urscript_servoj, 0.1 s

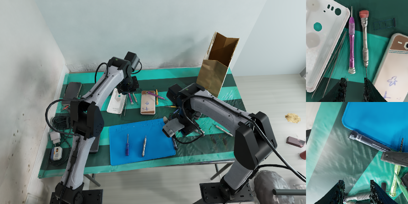R joints 32 99 78 -75 -4 -89, 234 -146 102, -13 1 -99, 85 51 -11, 30. L joints -26 141 138 -75 -3 -40, 477 90 90, 22 -4 -98, 23 -97 9, 21. Camera -109 5 864, 56 -3 -83, -6 -100 0
servoj([0.5632, 1.7279, 1.3605, -1.3076, -0.0758, -1.5607]) # right
rq_move(175) # right
servoj([-0.4591, 2.4603, 2.4123, -1.3009, -0.0590, -0.7021]) # left
rq_move(198) # left

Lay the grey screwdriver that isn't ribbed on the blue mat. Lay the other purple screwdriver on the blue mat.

servoj([0.4456, 1.6786, 1.2693, -1.2391, -0.0491, -1.4288]) # right
servoj([-0.4672, 2.5087, 2.4154, -1.2989, -0.0920, -0.7211]) # left
rq_move(199) # left
